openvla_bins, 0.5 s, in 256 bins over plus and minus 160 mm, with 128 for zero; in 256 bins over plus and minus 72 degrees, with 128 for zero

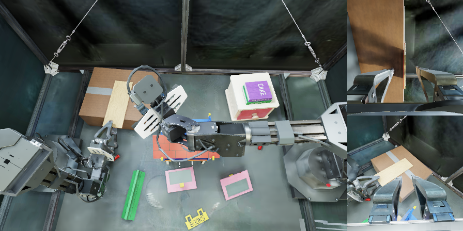R -84 -49 581, -58 -43 69, 71 -69 17, 16. L -215 38 744, 11 -90 41, -2 -42 -91, 41. Camera 792, -1 -42 -91

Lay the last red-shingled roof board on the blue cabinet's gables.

128 128 128 128 128 128 69 128 128 128 128 128 128 0
